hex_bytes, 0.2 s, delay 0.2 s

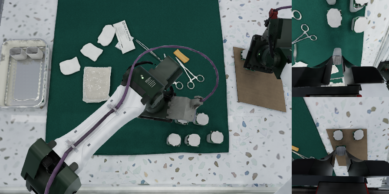R 337 785 306, 11 88 47, 97 0 -24, 34. L -1 754 145, 24 97 -8, -18 -3 -98, 28. Camera 843, -2 97 24, 100 2 0

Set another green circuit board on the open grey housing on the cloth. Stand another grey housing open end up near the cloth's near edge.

8047FF801800800800BCA80D81A8F57F07FB80FD48
